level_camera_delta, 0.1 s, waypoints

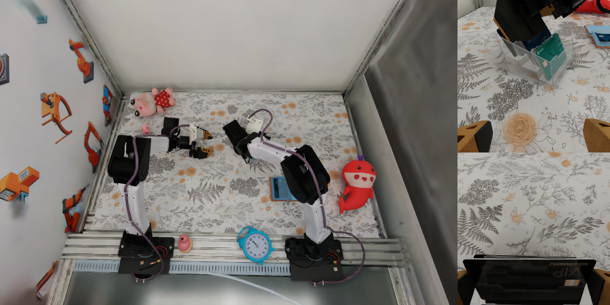R 103 866 565, 37 62 70, 90 -5 -43, 85. L -91 882 530, 96 27 7, 8 -2 -100, 66. Camera 946, -1 87 48, 100 1 0

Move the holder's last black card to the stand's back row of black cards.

R500495500500500499508 L500500500500501500501
